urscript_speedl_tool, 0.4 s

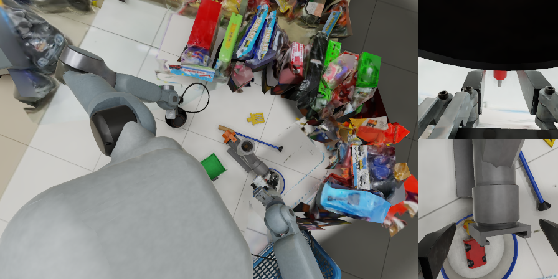R 253 1031 -5, 5 88 48, 68 -38 63, 87. L -181 1172 423, 0 94 34, -100 1 -1, 33. Camera 1191, 0 99 16, 100 0 0

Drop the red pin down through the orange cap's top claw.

speedl(in_tool([0.000, 0.000, 0.000, 0.00, 0.00, 0.00]), a=5) # right
rq_move(35) # right
speedl(in_tool([0.001, 0.000, 0.014, 0.00, 0.00, 0.00]), a=5) # left
rq_move(175) # left
